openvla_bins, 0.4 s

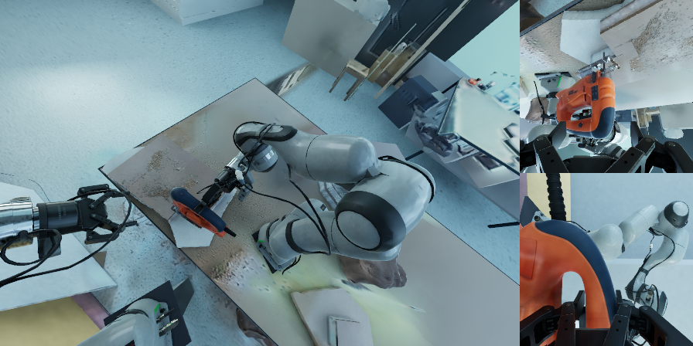R -201 126 564, -56 67 -49, 26 -42 -87, 47. L -369 101 503, 56 0 83, -43 -86 29, 89. Camera 919, 25 -43 -87

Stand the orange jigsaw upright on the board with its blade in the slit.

125 127 148 128 128 129 23 128 128 128 128 128 128 254
